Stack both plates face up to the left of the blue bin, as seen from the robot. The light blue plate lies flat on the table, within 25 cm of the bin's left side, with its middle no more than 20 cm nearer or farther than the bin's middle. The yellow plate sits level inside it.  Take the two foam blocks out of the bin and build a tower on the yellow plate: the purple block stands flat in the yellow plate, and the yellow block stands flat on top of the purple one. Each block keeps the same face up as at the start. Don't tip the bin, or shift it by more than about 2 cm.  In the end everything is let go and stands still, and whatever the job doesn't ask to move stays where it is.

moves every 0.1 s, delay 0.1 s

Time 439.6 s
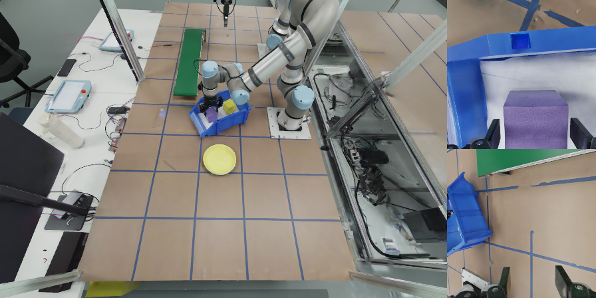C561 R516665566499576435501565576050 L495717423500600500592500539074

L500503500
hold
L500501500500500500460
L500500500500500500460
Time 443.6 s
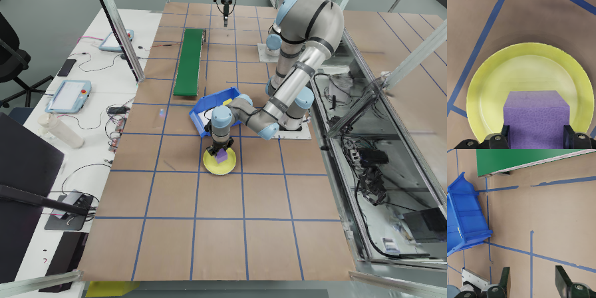C561 R516665566499576435501565576050 L508714354500600500588500547050

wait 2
L500506499
L500512499
L500519499
L500525500
L500524500
L500522500
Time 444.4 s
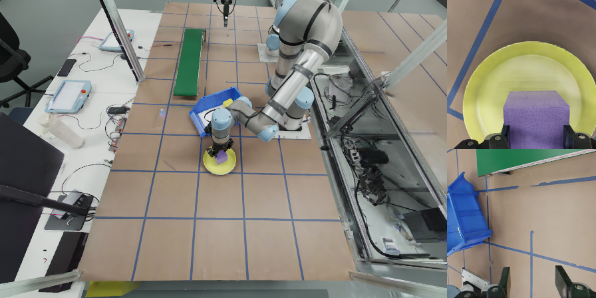C561 R516665566499576435501565576050 L508718353500600500588500547050

L500516500
L500510500
L500506500
L500503500
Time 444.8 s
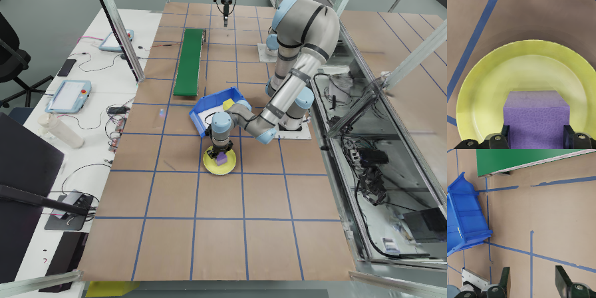C561 R516665566499576435501565576050 L508722353500600500588500547050

hold
hold
L500500500500500500524
L500499500500500500524
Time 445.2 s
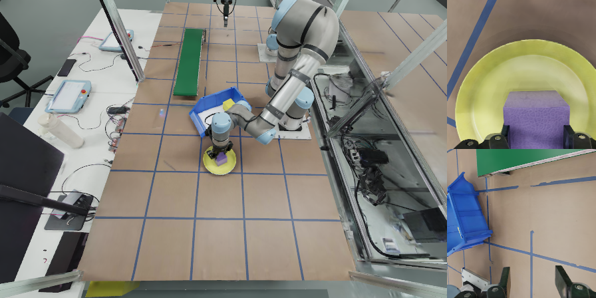C561 R516665566499576435501565576050 L508723353500600500588500547050

L500499500500500500524
L500499500500500500524
L500499500500500500518
hold
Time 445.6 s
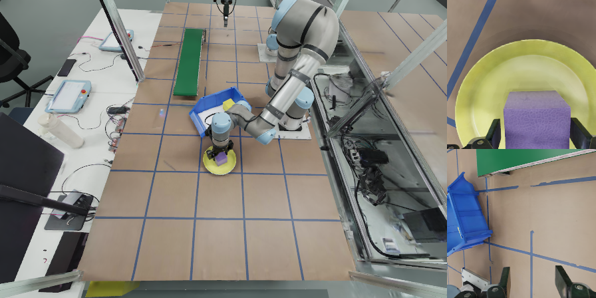C561 R516665566499576435501565576050 L508723353500600500588500547074

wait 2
L499493499
L499487499
L499469499
L500454500
L500432502
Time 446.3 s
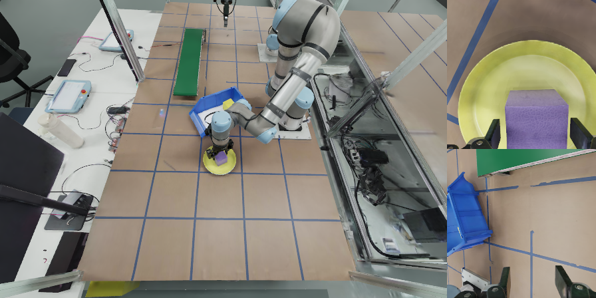C561 R516665566499576435501565576050 L508718353500600500588500547074

L501415504
L503414518
L504417531500499499500
L507437556501499498500
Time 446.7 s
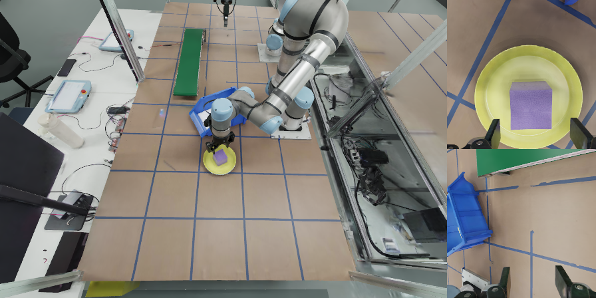C561 R516665566499576435501565576050 L509699355500600500588500547074

L510455576502498497500
L512475592502497496500
L514489603503497495500
L515498610503497495500
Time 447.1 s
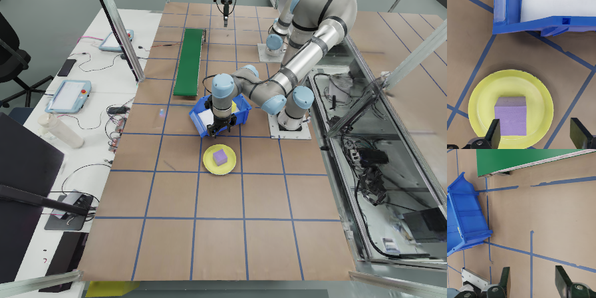C561 R516665566499576435501565576050 L511688374503600502587497549074

L516503613503497494500
L516505614503497494500
L516506615503497494500
L516506613503497495500
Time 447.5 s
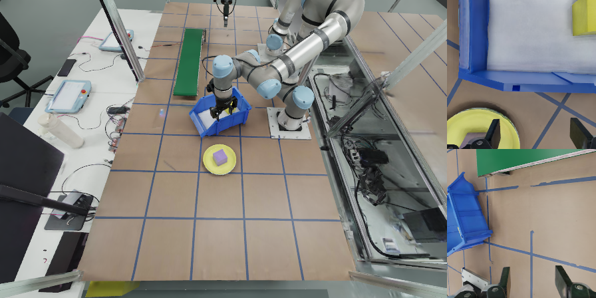C561 R516665566499576435501565576050 L514689401507600504586492551074

L516506611503497495500
L514505598503497496500
L513505587503497496500
L510504567502498497500
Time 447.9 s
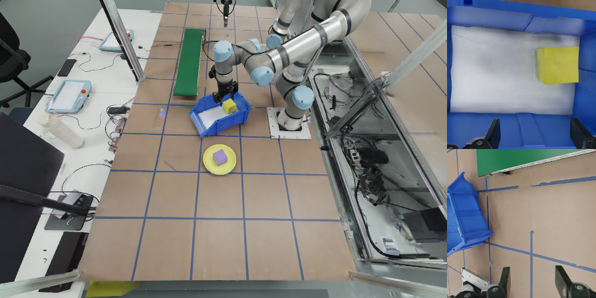C561 R516665566499576435501565576050 L517690423511599507584488553074

L508503550502498497500
L506503532
L504502519
L502502510
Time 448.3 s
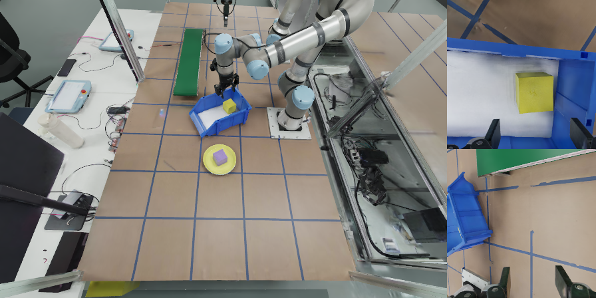C561 R516665566499576435501565576050 L519690437513599508583485554074

L501502505
L500501503
hold
hold
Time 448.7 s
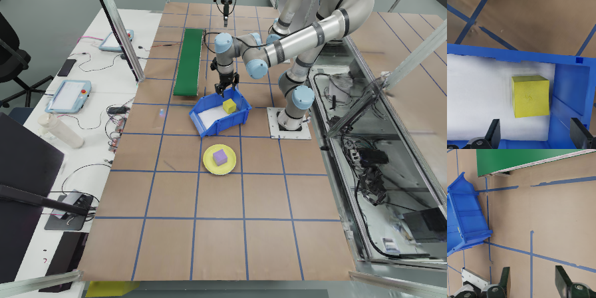C561 R516665566499576435501565576050 L520690439513599509582484554074

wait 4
L500507500501500499500
L501514500502500497500
L503534501504499493500
L505551503506499490500
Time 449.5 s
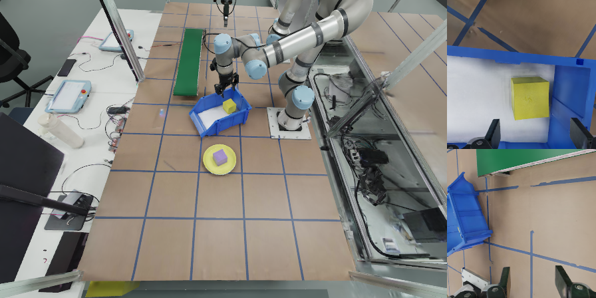C561 R516665566499576435501565576050 L519692439515598510582482554074

L508564505507499490500
L511571507506499491500
L512564507504499494500
L512554507503499496500
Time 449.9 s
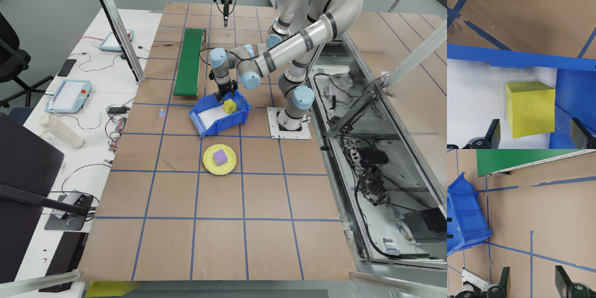C561 R516665566499576435501565576050 L521708440522596515580473554074

L510541506
L509531505
L506521503
L504513502
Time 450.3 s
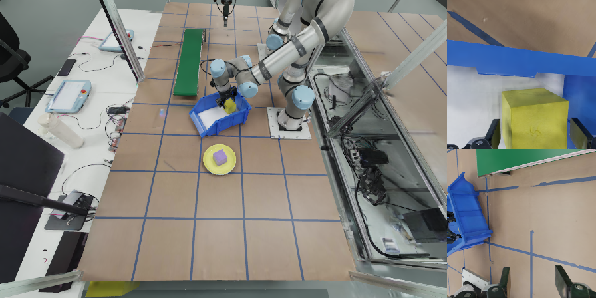C561 R516665566499576435501565576050 L523717442524596516579471554074

L503507501
L502504501
L501502500
hold
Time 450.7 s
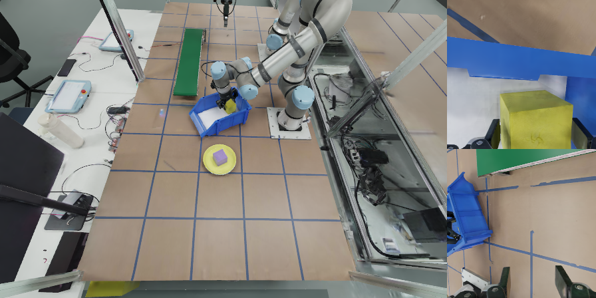C561 R516665566499576435501565576050 L524719442524596517579471554074

hold
L500500500500500500460
L500499500500500500460
L500499500500500500460
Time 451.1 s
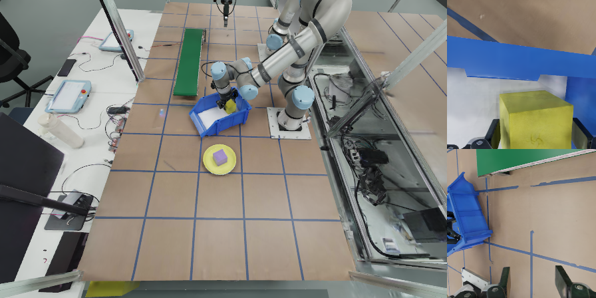C561 R516665566499576435501565576050 L524719442524596517579471554074

hold
L500499500500500500460
L500499500500500500460
L500499500500500500460
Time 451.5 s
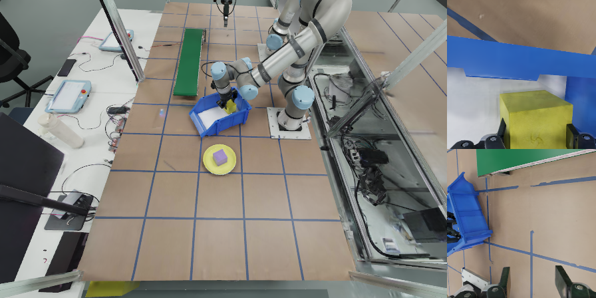C561 R516665566499576435501565576050 L524719442524596517579470554056

L499493499500500500460
L498486499
L495467497
L493450495
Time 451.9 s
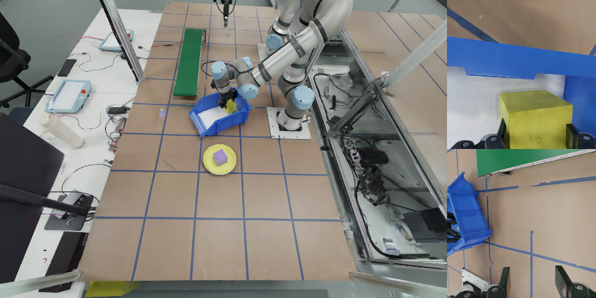C561 R516665566499576435501565576050 L524717442525595517579470554056

L490428493
L488412490
L487411478499501501490
L487416467
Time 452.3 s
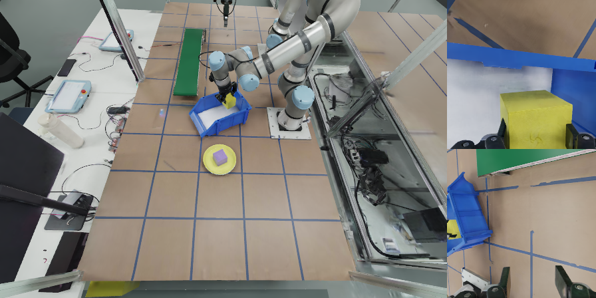C561 R516665566499576435501565576050 L522702440525595517579470554056

L488436445499502501490
L488454425499503501490
L488472408499503501490
L488485396499504501490
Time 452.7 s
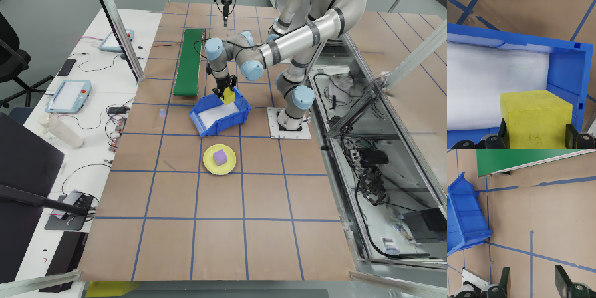C561 R516665566499576435501565576050 L518685426524596515580472553056

L488493390499504501490
L488497386499504501490
L489499384499504501490
L489500383499504501490
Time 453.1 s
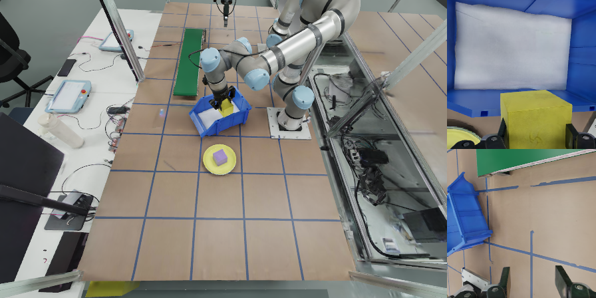C561 R516665566499576435501565576050 L515683400523596514582473550055

L489503383499504501490
L489505383499504502490
L490516394500504502490
L491527405500503501490
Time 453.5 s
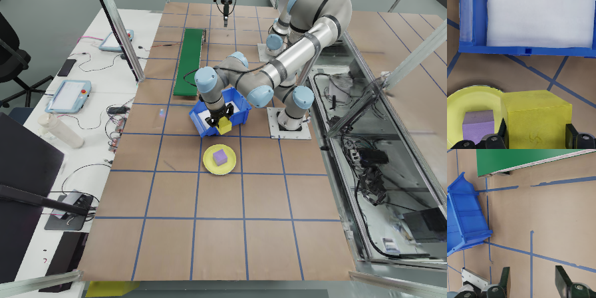C561 R516665566499576435501565576050 L511683372522597512584474548055

L493540429
L495551451
L497548470
L499542484
